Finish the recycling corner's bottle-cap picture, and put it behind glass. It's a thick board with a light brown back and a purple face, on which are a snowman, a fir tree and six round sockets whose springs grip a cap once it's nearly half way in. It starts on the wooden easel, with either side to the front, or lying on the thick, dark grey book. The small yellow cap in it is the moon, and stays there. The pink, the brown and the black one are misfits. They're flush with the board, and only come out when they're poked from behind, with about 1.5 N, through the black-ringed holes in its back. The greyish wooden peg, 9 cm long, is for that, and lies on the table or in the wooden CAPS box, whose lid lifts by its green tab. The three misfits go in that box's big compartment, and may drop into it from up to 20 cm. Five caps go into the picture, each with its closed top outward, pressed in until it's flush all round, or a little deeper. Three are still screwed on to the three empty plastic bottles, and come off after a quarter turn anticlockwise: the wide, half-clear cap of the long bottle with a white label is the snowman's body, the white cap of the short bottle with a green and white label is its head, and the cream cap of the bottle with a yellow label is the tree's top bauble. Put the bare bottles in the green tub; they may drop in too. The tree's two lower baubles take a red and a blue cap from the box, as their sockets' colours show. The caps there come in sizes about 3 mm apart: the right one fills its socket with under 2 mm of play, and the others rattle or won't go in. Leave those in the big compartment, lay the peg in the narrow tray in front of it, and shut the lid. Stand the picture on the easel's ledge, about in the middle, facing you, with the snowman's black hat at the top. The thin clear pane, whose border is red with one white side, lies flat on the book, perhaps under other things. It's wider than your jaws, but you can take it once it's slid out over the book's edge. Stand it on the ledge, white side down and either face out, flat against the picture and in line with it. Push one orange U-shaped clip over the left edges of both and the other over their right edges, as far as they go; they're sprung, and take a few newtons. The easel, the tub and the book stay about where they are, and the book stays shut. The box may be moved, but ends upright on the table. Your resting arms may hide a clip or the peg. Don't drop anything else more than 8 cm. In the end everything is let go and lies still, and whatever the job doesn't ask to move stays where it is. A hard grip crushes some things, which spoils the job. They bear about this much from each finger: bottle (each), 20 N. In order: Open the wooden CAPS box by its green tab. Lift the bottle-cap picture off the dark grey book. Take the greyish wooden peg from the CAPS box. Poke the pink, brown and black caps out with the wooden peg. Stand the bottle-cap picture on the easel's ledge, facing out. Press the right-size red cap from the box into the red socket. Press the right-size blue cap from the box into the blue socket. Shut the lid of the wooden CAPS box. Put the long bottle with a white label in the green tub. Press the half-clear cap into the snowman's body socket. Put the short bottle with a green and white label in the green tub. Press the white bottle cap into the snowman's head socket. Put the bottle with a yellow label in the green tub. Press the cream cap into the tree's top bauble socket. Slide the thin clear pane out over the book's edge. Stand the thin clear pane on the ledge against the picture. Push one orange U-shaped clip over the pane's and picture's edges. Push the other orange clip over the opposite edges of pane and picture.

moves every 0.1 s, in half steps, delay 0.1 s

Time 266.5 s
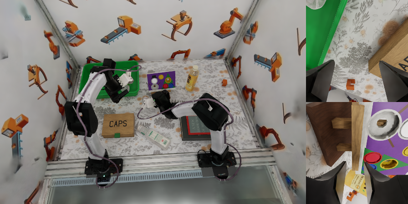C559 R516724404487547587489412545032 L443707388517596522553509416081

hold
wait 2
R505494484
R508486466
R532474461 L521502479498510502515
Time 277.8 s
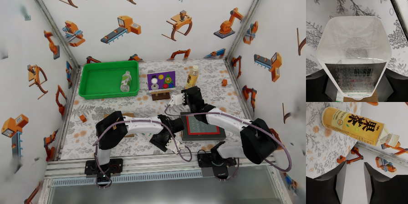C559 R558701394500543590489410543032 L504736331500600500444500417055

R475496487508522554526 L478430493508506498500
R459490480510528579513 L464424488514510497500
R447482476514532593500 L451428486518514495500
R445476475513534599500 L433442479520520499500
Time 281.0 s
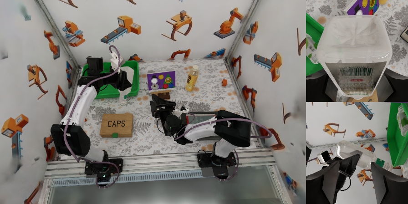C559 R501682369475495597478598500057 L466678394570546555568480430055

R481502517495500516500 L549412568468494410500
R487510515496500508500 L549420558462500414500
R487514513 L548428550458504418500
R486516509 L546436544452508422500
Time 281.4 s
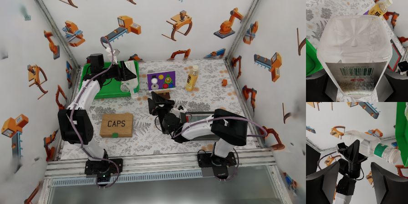C559 R500680372477493597469595499057 L472678404580530551557437447055

R484516507 L546442538447510425500
R482518503 L545450532445512433500
R482518503 L545456528445514439500
R482520503 L541466522456516452500
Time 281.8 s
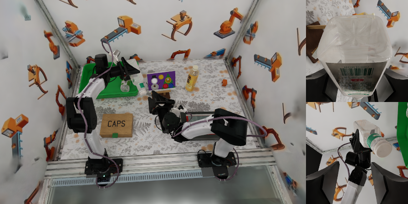C559 R500679372478493597468595500057 L478682411588519544531408478055

R482520503 L539476516468516464500
R486518501 L532466505487516475500
R492512502 L526452499503512484500
R496508500 L518442497513510489500
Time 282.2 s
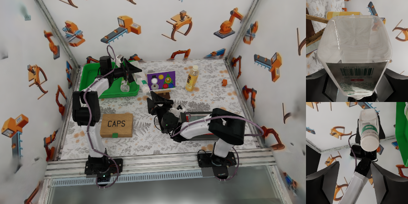C559 R499681373476493597467595498057 L481687414591515538516401501055

R496506500 L514442499516508493500
R498506500 L514446497516508493500
R500504500 L514448497518508495500
L512456497516508495500
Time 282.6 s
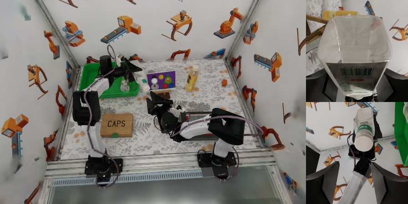C559 R498682373476494597468595498057 L482684414592513537514401501055

L506468496512506497500
L502482498506502498500
L500492498
L498496500
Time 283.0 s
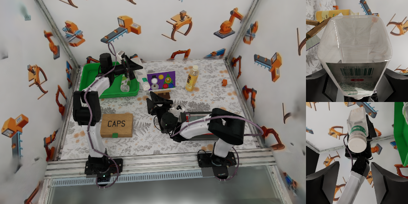C559 R498682373476495597468595497057 L483680414593509535511401495055

L498496500
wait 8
R498500510
R493502520
R491502530
R488502534
R487500531
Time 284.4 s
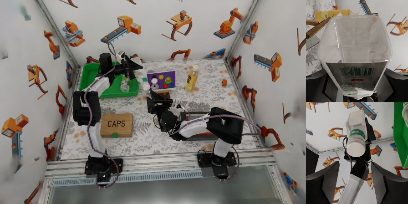C559 R498682376477495597469595498057 L483680414593509535511401494055

R487500529
R487500525
R487500521
R487498517
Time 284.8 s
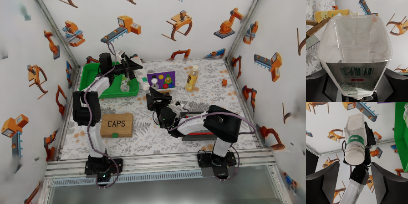C559 R497683380477495597469595498057 L483679413593509535511401494055

R487498515
R487498515
R489500516
R489500516
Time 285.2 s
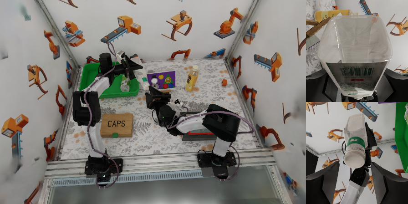C559 R496682382476494597469595498057 L483680414593509535512401495055

R491498518
R491498514
R492498508
R492500504
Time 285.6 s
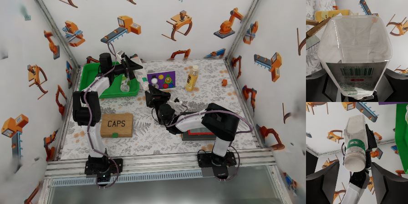C559 R496682384476495597469595498057 L483680414593509535512401495055

R494500504
R494500504
R494500504
R494500504
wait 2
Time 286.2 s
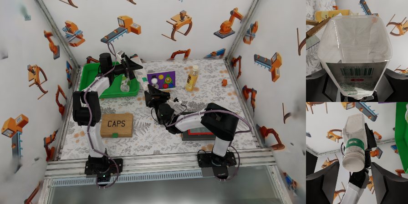C559 R495682384476495597469595497057 L483680414593509535512401495055

hold
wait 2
R500500500500502500495
R500500500500502500495
R502500500500502500491
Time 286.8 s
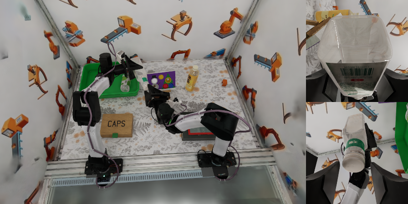C559 R495682385476495597469595497054 L483680414593509535512401495055

R502500498500502500491
R502500498500502500491
R502500500500502500491
R502500500500500498491
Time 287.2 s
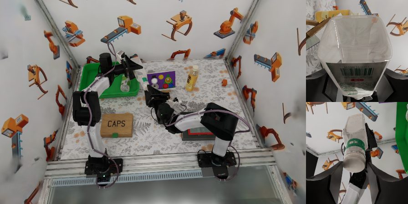C559 R495682385476494597468595497042 L483680414593509535512401494055

R502502498500500498491
R500502498500500498491
R502502498500500498495
R502502500500500498495
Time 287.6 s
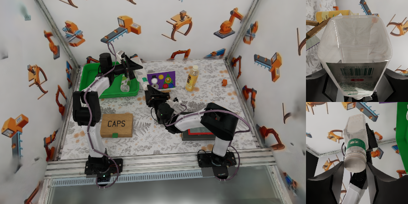C559 R495682385476494597468595498039 L483680414593509536512401494055

R502502500500500498495
R502502498500500498506
hold
hold
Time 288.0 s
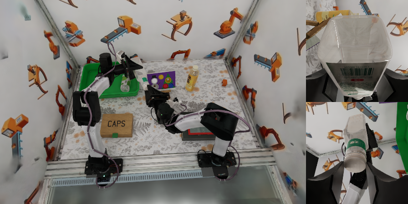C559 R495682385476494597468595498039 L483680414593509536512401494055

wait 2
R502500500505502486500
R504496500511504474500
R504494498518506451500
R504492498525508433500
R502490496532508419500
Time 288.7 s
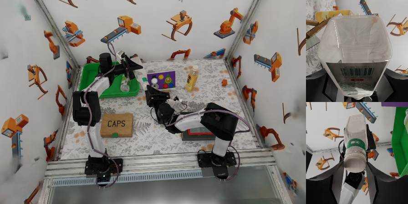C559 R495681385477493597481598503039 L483680414593509535512401494055

R498490494534508411500
R498490494536510406500
R498490496537510402500
R496490496537510402500
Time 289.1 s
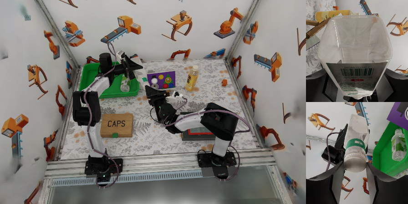C559 R495680385477487596522596518039 L483680414593509535512401494055

R494490496537510400500
R492490496537510400500
R492492494537510398500
R490494494537510398500
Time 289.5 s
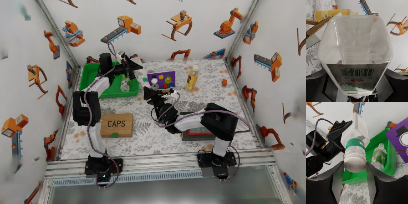C559 R494679384474483595563571530039 L483680413593509535512401494055

R490494494539510398500
R488494493537510402500
R488496493534508405500
R488496495530508421500
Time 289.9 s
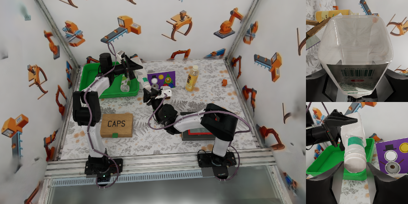C559 R493679382470480593589528535039 L483680414593509535512401495055

R488496497525506435500
R490496500516504457500
R490496502509502474500
R492496496505502488500
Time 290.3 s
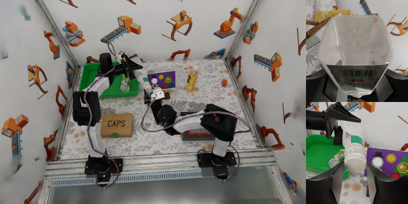C559 R493679382467480592594497533039 L483680414593509535512401495055

R494496490504500494500
R499498478
R505498470
R510500464
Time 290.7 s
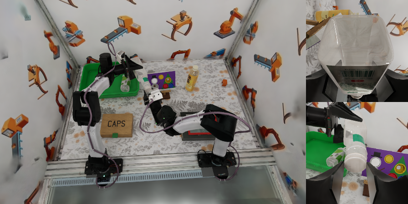C559 R492680380466481592594491533039 L483680414593509535512401495055

R514488463502500506500
R511474474504500510500
R511466484503502514500
R510460492505502516500
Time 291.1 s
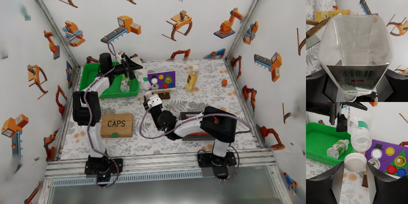C559 R493684376464484592593487534039 L483680414593509535512401495055

R510462494505502514500
R508464494505500514500
R506464492505500514500
R506468494503500512500
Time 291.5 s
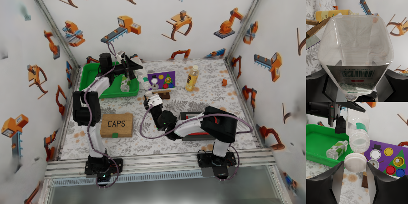C559 R493683375465482592594488533039 L483680414593509535512401495055

R504480496502500508500
R502492498
hold
R498504500
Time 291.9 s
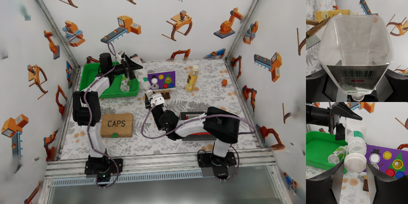C559 R494679375467479592594492533039 L483680414593509535512401495055

R498504500
R498504500
R498504500
R498504500
R498504500
R498504500
R498504500
R498504500
R506534506490502494500 L486536493509508522500
R515562513479504487500 L472572489516516547500
R526604541461510482500 L454574492531520565500
R535632568447514480500 L438582495541522574500
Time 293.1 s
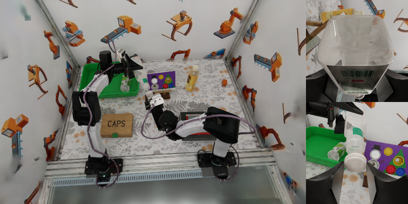C559 R494684375466485593594491533039 L482679414593516533522404483055

R542626590443522483500 L422594498540520580500
R534610594444524491500 L416598498538520584500
R516586591454520500500 L410592496536520588500
R508586588460518500500 L404586496536522590500
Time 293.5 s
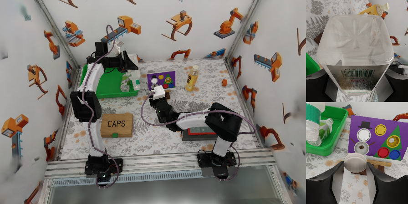C559 R502697389478510597597492523039 L473681418585537536551428453055

R502582584468514501500 L396580493532524592500
R496566580476512505500 L390576495528526593500
R491552568484506505500 L382578491520530595500
R489544560490504506500 L376578488514532597500
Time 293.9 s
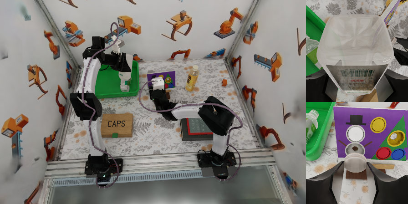C559 R503706402486523596599495515039 L460683421568560543568470433055

R490536544494500504500 L373584486508538596500
R490530534 L369586486501540598500
R491522528 L366596494494544596500
R491516528 L366602504490544594500
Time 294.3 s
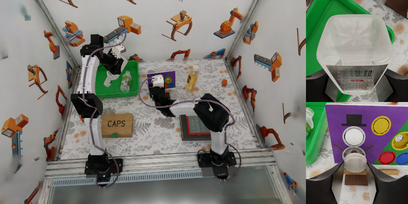C559 R503710407487526596599496514039 L445687423543578545561511422055

R493514524 L372622506478542585500
R495512522 L378638502468540579500
R495510520 L390646501465536568500
R495510520 L400646495463534560500
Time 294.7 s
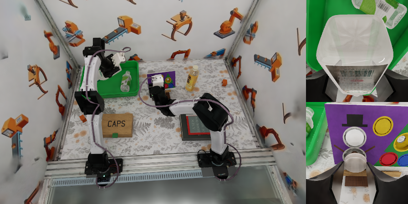C559 R502711408486527595599497515039 L429700428517591538538529412055

R495510520 L420634490464528546500
R495510520 L436628491466524534500
R495508516 L453622488471516525500
R496500510 L465612482477512517500
